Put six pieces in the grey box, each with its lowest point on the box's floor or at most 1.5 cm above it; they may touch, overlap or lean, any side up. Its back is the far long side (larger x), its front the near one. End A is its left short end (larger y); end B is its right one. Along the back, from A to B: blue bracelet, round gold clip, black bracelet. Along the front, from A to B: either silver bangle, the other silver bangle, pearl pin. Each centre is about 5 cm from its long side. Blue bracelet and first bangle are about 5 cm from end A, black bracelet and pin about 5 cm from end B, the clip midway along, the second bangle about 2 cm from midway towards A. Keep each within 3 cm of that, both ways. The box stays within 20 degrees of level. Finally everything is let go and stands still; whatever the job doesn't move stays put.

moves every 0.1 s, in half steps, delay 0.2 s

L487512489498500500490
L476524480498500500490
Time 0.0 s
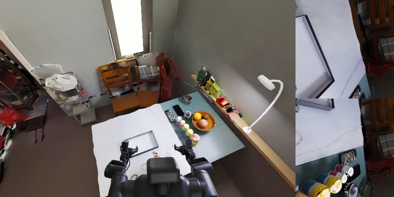C550 R563778362484557580598502518107e582773246 L456781358513558580599497487107e441773242

L451550460477504506471
L436568445457508512476e437494531
L420564445448510518460e352464566
L408566444442512521471
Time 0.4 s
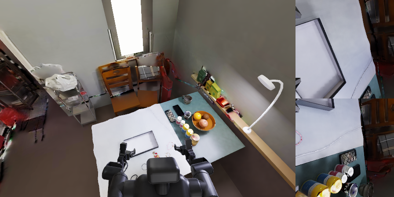C550 R563778362484557580598502518107e582773246 L452787353514564575599496485092e438771239

L396582427426514524460e286382591
L373592411411518527473e284350611
L361592404405516530483e303332624
L351590403405514532495e342334633
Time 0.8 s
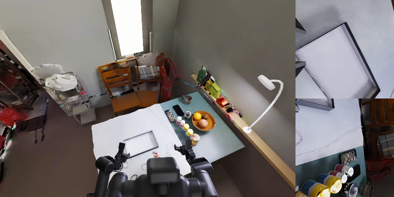C550 R563778362484557580598502518107e582773246 L443800343513586549597499476039e413762251

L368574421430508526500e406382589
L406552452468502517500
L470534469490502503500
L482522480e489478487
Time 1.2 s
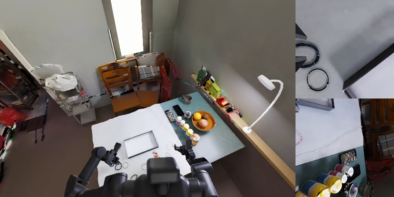C550 R563778362484557580598502518107e582773246 L421815328501600503595500468028e389740268

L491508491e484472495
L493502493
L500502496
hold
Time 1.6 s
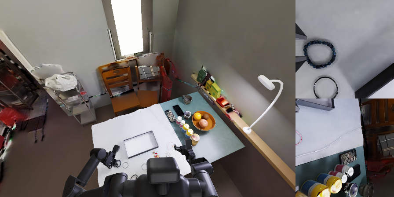C550 R563778362484557580598502518107e582773246 L417819325500600500595500468028e388738266

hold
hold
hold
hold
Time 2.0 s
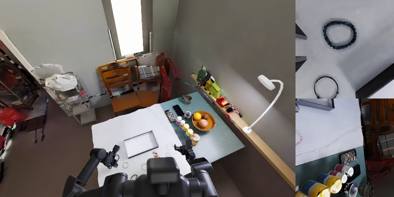C550 R563778362484557580598502518107e582773246 L417819325500600500595500467028e388738266

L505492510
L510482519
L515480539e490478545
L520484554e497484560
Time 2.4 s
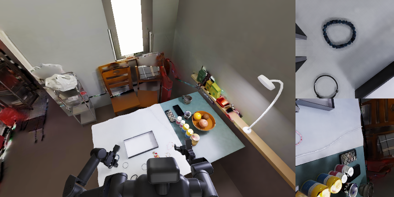C550 R563778362484557580598502518107e582773246 L418818326500600500595500467028e388738268

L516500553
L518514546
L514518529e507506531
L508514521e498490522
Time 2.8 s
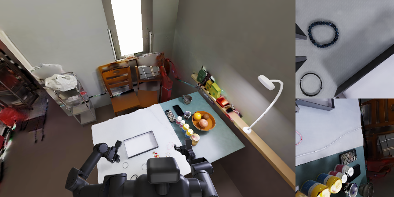C550 R563778362484557580598502518107e582773246 L422817335499600500594500467028e389737277

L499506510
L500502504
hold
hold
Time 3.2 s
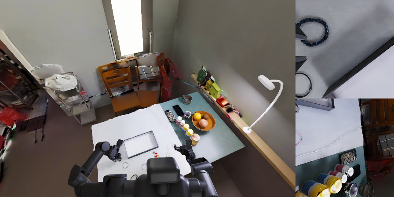C550 R563778362484557580598502518107e582773246 L423819338500600500594500467028e390738281

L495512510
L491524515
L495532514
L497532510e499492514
